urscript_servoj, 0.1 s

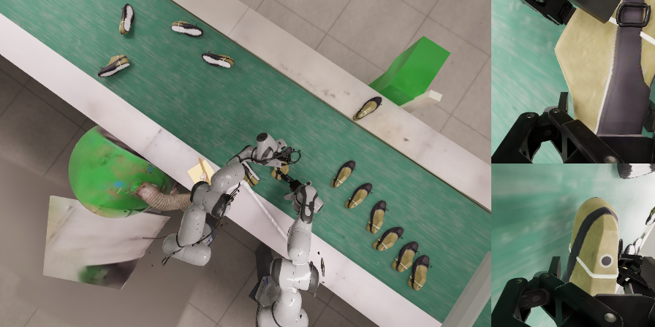R joints 33 49 -14 -95 103 127 -62, 652 87 87, 19 83 -52, -17 55 82, 89. L joints 16 59 -28 -79 -19 132 -8, 723 114 76, -1 -61 -79, -33 75 -57, 73. Camera 496 260 1511, 5 4 -100, 57 -82 -1
servoj([0.5690, 0.8637, -0.2491, -1.6533, 1.7898, 2.2219, -1.0741]) # right
rq_move(0) # right
servoj([0.2708, 1.0249, -0.4941, -1.3735, -0.3246, 2.3016, -0.1373]) # left
rq_move(44) # left

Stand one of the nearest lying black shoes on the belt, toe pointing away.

servoj([0.5790, 0.8950, -0.2464, -1.6118, 1.7974, 2.2518, -1.0541]) # right
rq_move(160) # left
